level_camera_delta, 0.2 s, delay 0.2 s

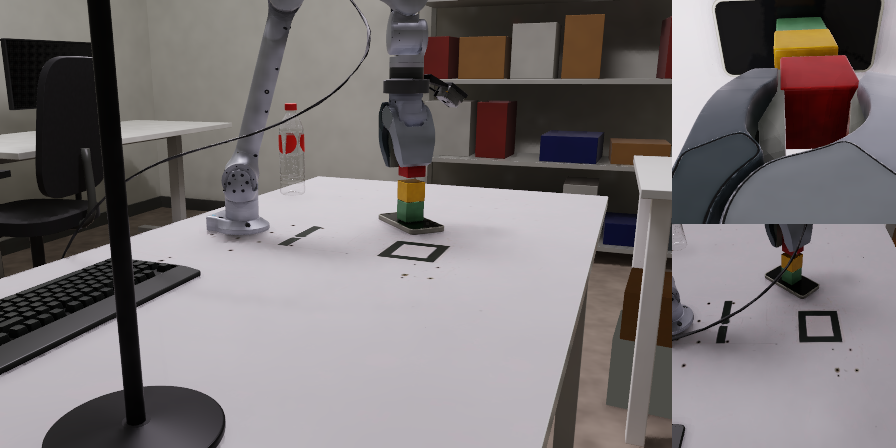R 137 174 1240, 0 100 0, 37 0 -93, 43. Camera 304, 0 23 97, 100 1 0

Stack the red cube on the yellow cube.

R499502503500499500457
